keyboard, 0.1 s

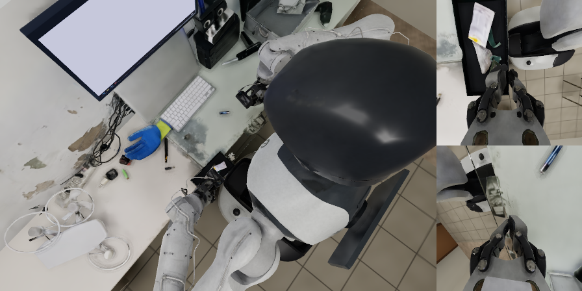R 165 886 383, -13 93 -33, -56 21 80, 0. L -25 941 18, 39 85 36, 70 -1 -71, 2. Camera 983, 0 98 22, 100 0 0

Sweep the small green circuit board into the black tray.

L> d5 w22 x2
